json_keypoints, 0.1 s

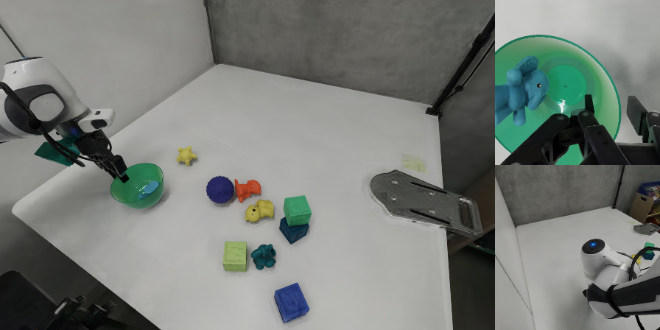R 495 305 81, -2 -18 -98, -1 98 -18, 39. Camera 294 -259 584, 60 34 -73, 45 -89 -4
{"arm": {"points": [496.8, 326.4, 198.8, 495.0, 275.7, 86.1, 494.5, 333.9, 75.4]}}

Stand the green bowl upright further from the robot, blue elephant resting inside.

{"arm": {"points": [500.3, 328.6, 194.6, 499.8, 275.3, 83.1, 499.5, 333.0, 71.1]}}
